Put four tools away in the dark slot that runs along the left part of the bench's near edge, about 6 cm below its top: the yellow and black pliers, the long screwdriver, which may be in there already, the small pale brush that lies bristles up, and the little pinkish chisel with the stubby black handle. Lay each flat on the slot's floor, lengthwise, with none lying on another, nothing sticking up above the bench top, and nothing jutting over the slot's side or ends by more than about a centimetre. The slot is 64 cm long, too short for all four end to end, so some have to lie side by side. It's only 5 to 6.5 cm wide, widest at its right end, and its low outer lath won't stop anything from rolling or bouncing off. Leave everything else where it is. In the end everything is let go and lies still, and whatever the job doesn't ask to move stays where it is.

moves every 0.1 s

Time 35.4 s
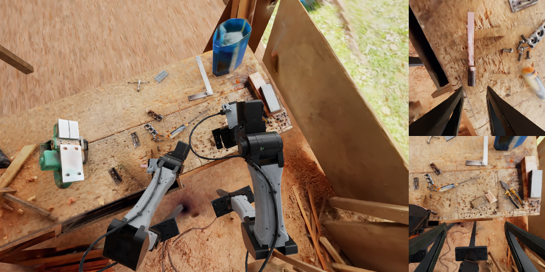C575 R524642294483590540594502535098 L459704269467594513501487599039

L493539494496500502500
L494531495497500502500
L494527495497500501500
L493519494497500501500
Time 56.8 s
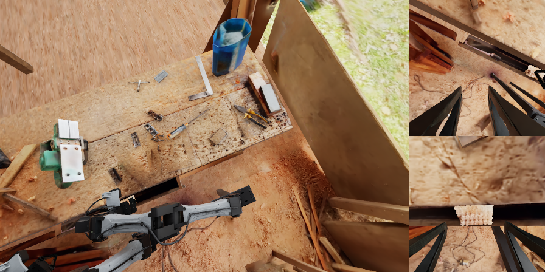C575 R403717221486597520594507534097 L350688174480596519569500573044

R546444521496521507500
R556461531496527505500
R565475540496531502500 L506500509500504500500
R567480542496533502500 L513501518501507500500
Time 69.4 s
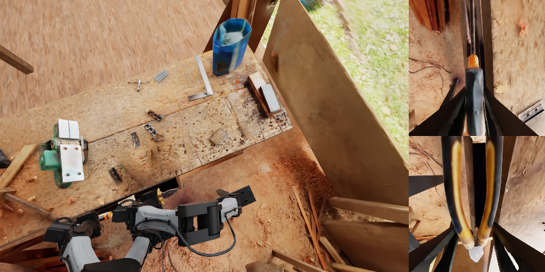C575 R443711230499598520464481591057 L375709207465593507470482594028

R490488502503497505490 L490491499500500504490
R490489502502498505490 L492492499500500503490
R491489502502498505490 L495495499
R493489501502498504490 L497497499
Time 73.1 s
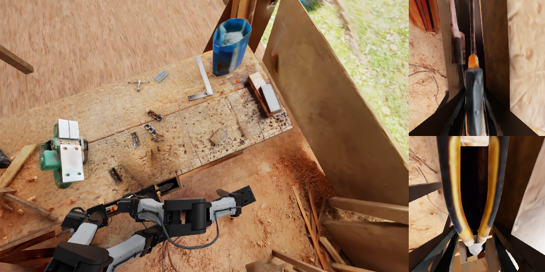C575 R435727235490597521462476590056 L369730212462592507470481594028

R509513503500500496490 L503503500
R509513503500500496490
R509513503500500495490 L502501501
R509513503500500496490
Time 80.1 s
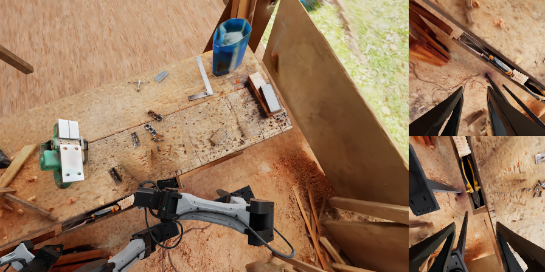C575 R461682238477597506489491599069 L360683184480597513556500583041

hold
hold
hold
hold
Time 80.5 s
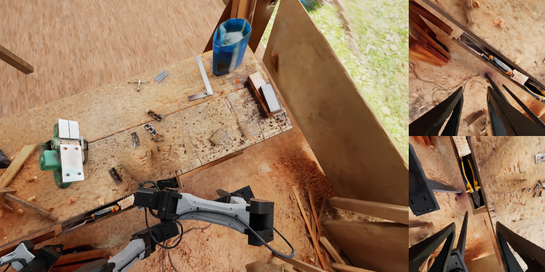C575 R461682238477597506489491599069 L360683184480597513556500583041

hold
hold
hold
hold
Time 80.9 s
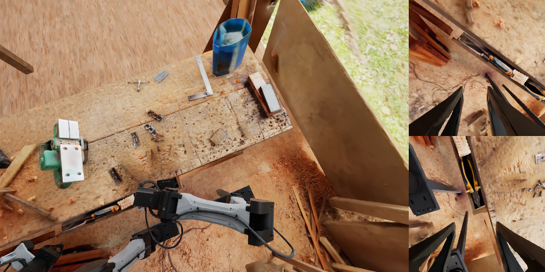C575 R461682238477597506489491599069 L360683184480597513556500583041

done
